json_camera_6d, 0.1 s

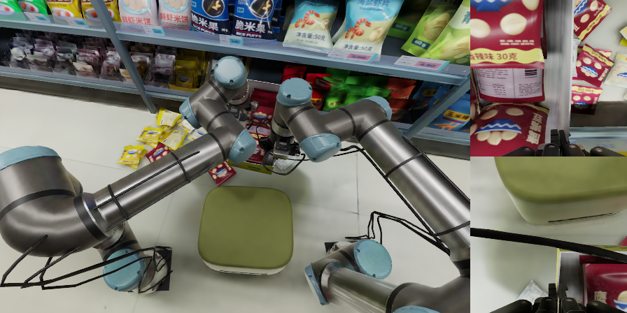R 142 -5 804, 2 46 89, -98 -19 12, 4. L 24 -173 859, 12 9 99, -97 -19 13, 4. Camera 1003, -2 -46 -89
{"right": {"position": [0.142, -0.005, 0.804], "rotation": [-0.218, 0.867, -0.447, -0.976, -0.186, 0.116], "gripper": 0.004}, "left": {"position": [0.024, -0.173, 0.859], "rotation": [-0.200, 0.978, -0.065, -0.973, -0.190, 0.131], "gripper": 0.004}}

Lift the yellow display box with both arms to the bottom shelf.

{"right": {"position": [0.126, -0.020, 0.807], "rotation": [-0.219, 0.868, -0.447, -0.976, -0.186, 0.117], "gripper": 0.003}, "left": {"position": [0.007, -0.190, 0.863], "rotation": [-0.200, 0.978, -0.065, -0.973, -0.190, 0.128], "gripper": 0.002}}
